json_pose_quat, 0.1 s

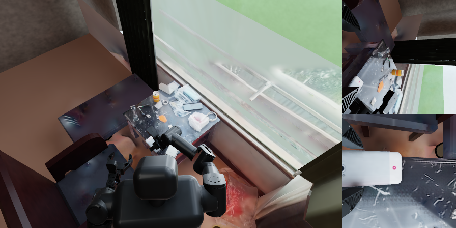R 493 31 10, 30 24 -92, 61 -79 -1, 71. L 363 224 224, 95 -15 -27, -15 -99 0, 94. Camera -170 -42 1420, 55 -3 -83, -7 -100 0
{"right": {"position": [0.493, 0.031, 0.010], "rotation": [0.066, -0.929, -0.314, -0.184], "gripper": 0.071}, "left": {"position": [0.363, 0.224, 0.224], "rotation": [0.046, 0.795, -0.060, 0.602], "gripper": 0.094}}

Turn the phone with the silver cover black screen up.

{"right": {"position": [0.493, 0.031, 0.017], "rotation": [0.067, -0.929, -0.314, -0.184], "gripper": 0.055}, "left": {"position": [0.364, 0.221, 0.224], "rotation": [0.052, 0.797, -0.056, 0.599], "gripper": 0.088}}
